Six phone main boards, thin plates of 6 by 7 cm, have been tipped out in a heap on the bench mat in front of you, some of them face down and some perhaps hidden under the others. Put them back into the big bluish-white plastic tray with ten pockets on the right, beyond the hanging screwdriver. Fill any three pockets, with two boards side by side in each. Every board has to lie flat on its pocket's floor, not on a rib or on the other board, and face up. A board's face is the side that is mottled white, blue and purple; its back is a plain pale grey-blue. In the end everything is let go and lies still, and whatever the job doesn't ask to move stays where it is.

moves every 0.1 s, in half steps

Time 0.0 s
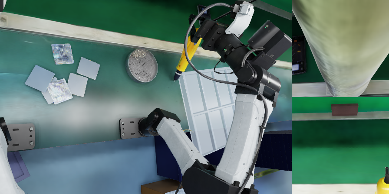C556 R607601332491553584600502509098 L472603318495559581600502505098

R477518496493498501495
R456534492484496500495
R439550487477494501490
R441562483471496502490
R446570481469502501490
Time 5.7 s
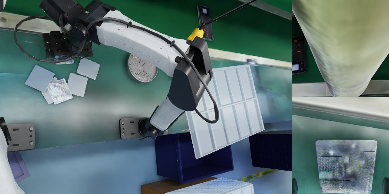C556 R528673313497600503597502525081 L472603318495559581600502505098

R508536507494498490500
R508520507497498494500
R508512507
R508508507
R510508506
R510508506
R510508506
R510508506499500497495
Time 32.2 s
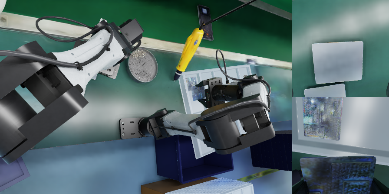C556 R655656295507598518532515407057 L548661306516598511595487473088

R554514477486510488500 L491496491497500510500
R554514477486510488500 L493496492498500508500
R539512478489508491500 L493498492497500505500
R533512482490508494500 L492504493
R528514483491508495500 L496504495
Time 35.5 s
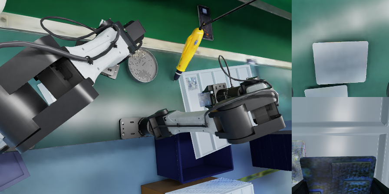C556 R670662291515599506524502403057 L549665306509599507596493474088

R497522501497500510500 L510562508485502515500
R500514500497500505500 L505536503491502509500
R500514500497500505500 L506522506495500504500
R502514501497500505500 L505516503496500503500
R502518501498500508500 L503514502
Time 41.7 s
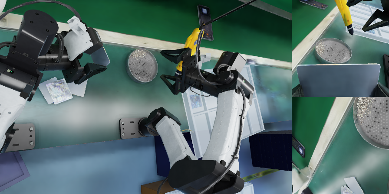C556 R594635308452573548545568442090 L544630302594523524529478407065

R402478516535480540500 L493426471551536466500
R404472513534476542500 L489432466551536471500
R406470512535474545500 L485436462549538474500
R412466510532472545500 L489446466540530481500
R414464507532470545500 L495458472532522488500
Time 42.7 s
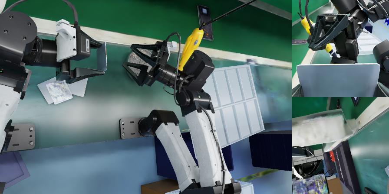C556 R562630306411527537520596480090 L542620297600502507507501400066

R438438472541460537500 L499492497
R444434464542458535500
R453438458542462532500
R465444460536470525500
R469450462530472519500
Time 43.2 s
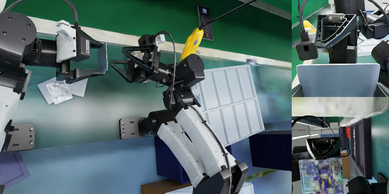C556 R552624301402507519506600497090 L542619297600501507507503400066

R472460468522474514500
R474472469516476511500
R478478474513480510500
R486480476514484508500
R487480479512486507500
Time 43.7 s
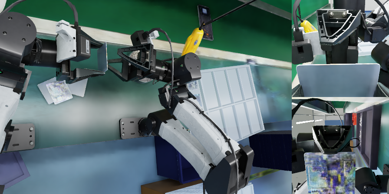C556 R547621299400502508502600500090 L542619297600501507507503400066

R486482481509488505500
R482484483505486503500
R483482486505486503500
R489480491507490504500
R494480490509494505500
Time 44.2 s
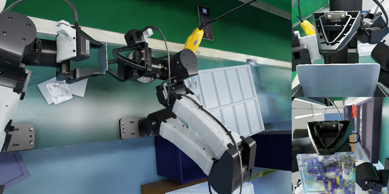C556 R545622298400503502503600496090 L542619297600501507507503400066

R497480489513496505500
R499480490513496505500
R499480490513496505500
R500480491513496505500
R500482491511496504500
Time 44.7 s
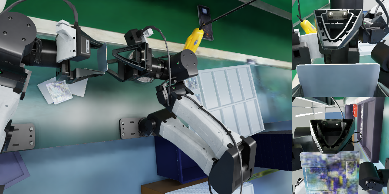C556 R544621297400502501502600499090 L542619297600501507507502400066

R499486493510498503500
R500490496
R499496497
hold
hold
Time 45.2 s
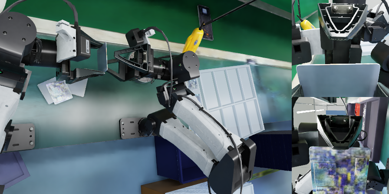C556 R544619296400500500500600502090 L542619297600501507507502400066

hold
R491502500497494498500
R480502498494490499500
R476502498492488498500
R480504498492490498500
R487500499495494497495
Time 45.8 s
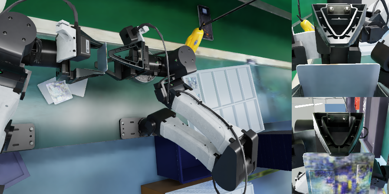C556 R541619296400501494501600500089 L542619297600501507507502400066

R491500500495496497495
R494504499495498497490
R497510501492498498491
R499512502492500498490
R499512502494500499490
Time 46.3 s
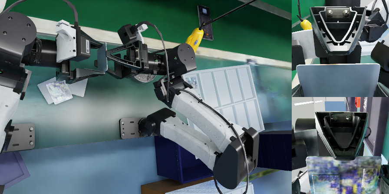C556 R540618295400501492501600500073 L542619297600501507507502400066

R500508500494500499490
R500508500495500497490
R500508500497500498490
R500506500498500499490
R500502500500500500490
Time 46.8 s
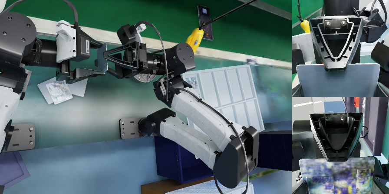C556 R540619296400502492502600498058 L542619297600501507507503400066

R501500498500500500490
R501500498502500501495
R501502498500500500495
R501500498500500500495 L500502500500500500514
R501500498500500500505 L500502500500500500513
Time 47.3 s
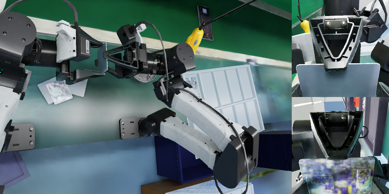C556 R540619296400502492502600498057 L542619297600501507507503400074

L500502500500500500509
hold
hold
hold
R516504504502508501500
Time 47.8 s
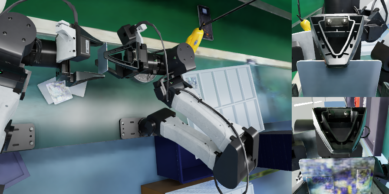C556 R540619295400502492502600499057 L542619297600501507507502400078

R532506509504516500500
R542512523499524493500
R547518540493528484500
R546532544482530474500
R546536544475528470500
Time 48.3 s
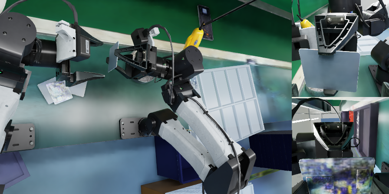C556 R548621300401507508507600497057 L542619297600501507507502400078

R550536533473528467500
R557540525469530465500
R565542515469532462500
R571542508469532462500
R576542503470532460500
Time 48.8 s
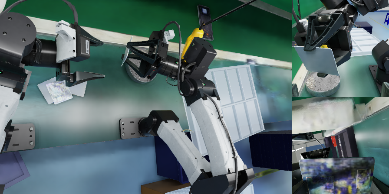C556 R560625307408529528524595480057 L542619297600501507507503400078

R579540498470530460500
R582538493468528459500
R585534490469526457500
R587530487470524460500
R588528485470522460500
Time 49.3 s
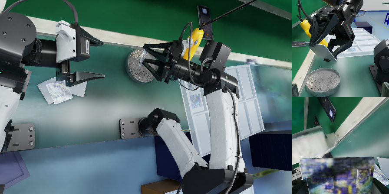C556 R577630311427554541538583459057 L542619297600501507507503400078

R590524482470522463500
R590520479472520464500
R589516476475518468500 L512522500500498512510
R587514475473516471500 L523546499502496522510
R587514475473516474500 L528562499504496534506
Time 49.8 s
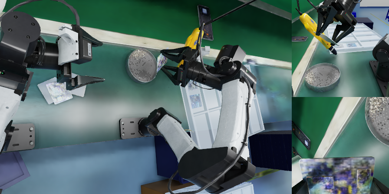C556 R596634311448573544545567441057 L543623296599507508508502400088

R586510477475514475500 L530566500508496543500
R584510476476514477500 L521568500508494551500
R584508476476514477500 L514570496508496555500
R584508476477514480500 L504570493506498558500
R586508477476512482500 L497564494506500558500
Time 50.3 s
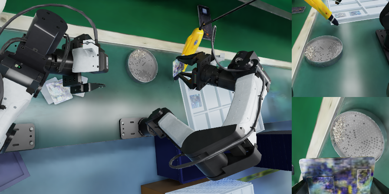C556 R615636310466585541546553428057 L548634296593534510507510401088

R585510479477512485500 L493562492505500558500
R585510479478510486500 L488558489505502558500
R584512480478510486500 L484554489505504558500
R586512486480510487500 L482548492505504558500
R587514491480508487500 L479544493505504558500
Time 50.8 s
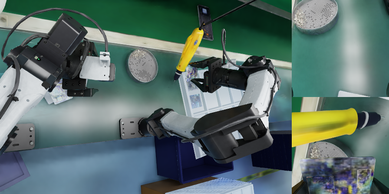C556 R632640309478592533543539419057 L547644294577563510501514401088

R589514492482508488500 L475542491505504558500
R591516493483508486500 L473540492505504558500
R591516493484510487500 L472538493505504558500
R589520497484510489500 L470536492505506558500
R591522498484510489500 L469532494506506556500
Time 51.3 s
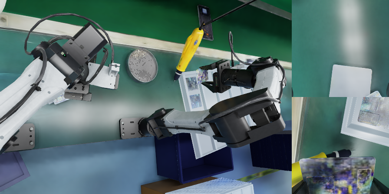C556 R650644310489596526540528413057 L545653293551585509492515401088

R591524501484510489500 L466530495506506556500
R591524501484512489500 L468528496506506556500
R590524502484512489500 L468528496504506555500
R590526502482514488500 L468530496502506554500
R590528502482516488500 L473516499502504538500
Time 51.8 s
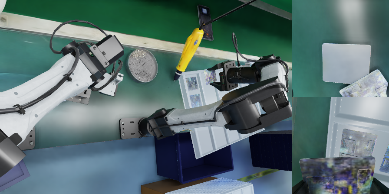C556 R667650312499598519538518409057 L541660292522597509482513402088

R589530501482518488500 L480504498501502523500
R564522497486516492500 L487492499502500513500
R558522495488516493500 L495488497501502507500
R551520494488514493500 L497488496
R555522496487514495500 L498490495
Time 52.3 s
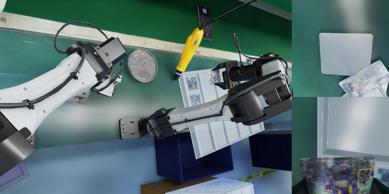C556 R678655315506599513532510406057 L539660293515598511481513403088

R542518494490512497500 L500492496
R534518492489512499500 L498496495
R528516491491512500500 L500498496
R527518492490510501500 L499500497
R524518490490510501500
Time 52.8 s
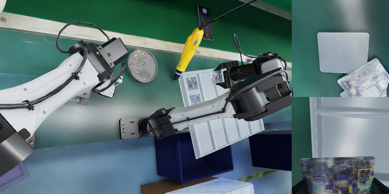C556 R684658316510599510529507405057 L539660292514599510480512403088

R522518489490508501500
R519516490490508501500
R521516491492508502500
R519516490492508502500
R515512490492508502500
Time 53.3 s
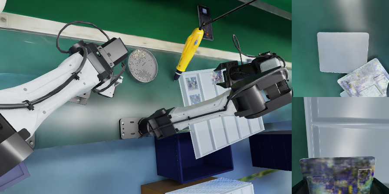C556 R687660316511599508527505404057 L539660292514599510480512403088

R510510487494506503500
R507506488494506503500
R505506487493506505500
R505506487493506505500
R505508487493504505500
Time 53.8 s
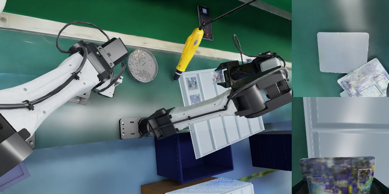C556 R689660317513599508526505404057 L539660292514599510480512403088

R501508487494504506500
R496506486494502506500
R495502493
R497500498
hold
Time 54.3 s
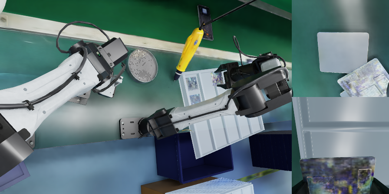C556 R689661315510599505525503403057 L539660292514599510480512403088

hold
hold
hold
R499520502498500503500
R497536501496500507500
R497536501496500507500
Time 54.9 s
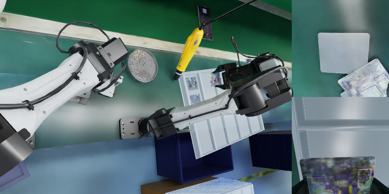C556 R688664315507600503524501403057 L539660292514599510480513403088

R499536502496500507500
R501528503497500505500
R503528504497500505500
R503524504
R503516504
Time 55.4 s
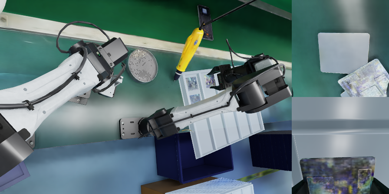C556 R688670314502600500524499403057 L539660292514599510480513403088

R503512504499500502500
R503516504
R503520504498500503500
R499518502
R501514503
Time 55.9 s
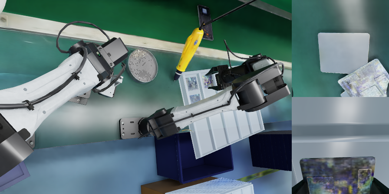C556 R688673314500600499524499403057 L539660292514599510480513403088

R501506503
R501504503
R501504503
R501504503
R499504502
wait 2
R497504501
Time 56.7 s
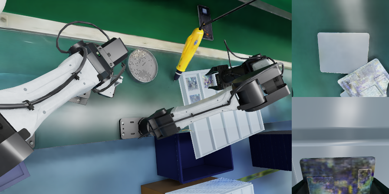C556 R688673315501600499524499403057 L539660292514599510480512403088

R497504498
R497504498
R495504497
R495504497
R495504497
hold
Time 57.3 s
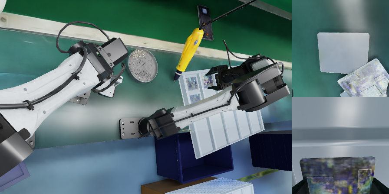C556 R688674315501600499524499403057 L539660292514599510480512403088

hold
hold
hold
R500498500499500502514 L482496504494486494500
R500498500499500502509 L465490506490472490500
R500498500499500502505 L450484507486460483500
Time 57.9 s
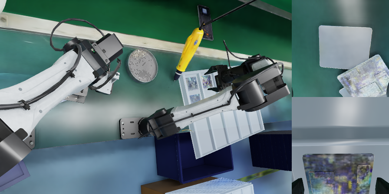C556 R688674315501600499524499403067 L536660293516598509488511401088

L446478502486456481500
R503480502502500497500 L447480496482456479500
R507466504504500493500 L449484492479456479500
R502438505507496488500 L451486489478456481500
R494412506510494483500 L454484488478456481500
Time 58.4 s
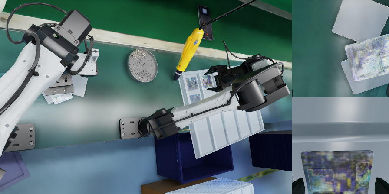C556 R687673314500600499524499403067 L524656296525597508520503402088

R480392503512488479500 L455484486479456479500
R464386498512484479500 L455484486479456479500
R448400494507480483500 L456486485480456478500
R441414490504478489500 L458484486480458478500
R436424487503476490514 L459484484480458478500
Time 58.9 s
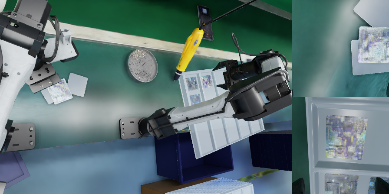C556 R681655314510599506532502405070 L512654296533594509549491413088

R431426484501476489514 L460484485480458478500
R427430482502474488508 L463482484483458477500
R425432483502474488500 L463482484483458477500
R424438480503474490500 L465480485484458475500
R421444481503474490500 L467480486484458475500
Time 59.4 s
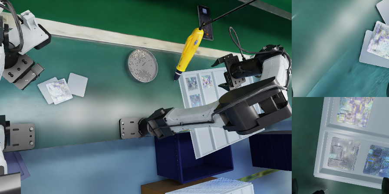C556 R667643311514599509545502411080 L501653296541591512572477434088

R417454481502474492500 L468478487486458476500
R414460482499474493500 L469476490486458476500
R413466484498472495500 L466474490486458476500
R413472484499472497500 L464472494489458475500
R411480483498472499500 L463472496489458475500
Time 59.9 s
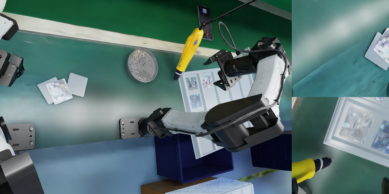C556 R649637309514598511559501419080 L491651294546587519585464462088

R409486483497472501500 L464472494489458475500
R407490487497472501500 L464472494489458475500
R408494488496474503500 L464472494491458475500
R410496489496476503500 L464470494491458475500
R413498488496476503500 L463470493491458475500
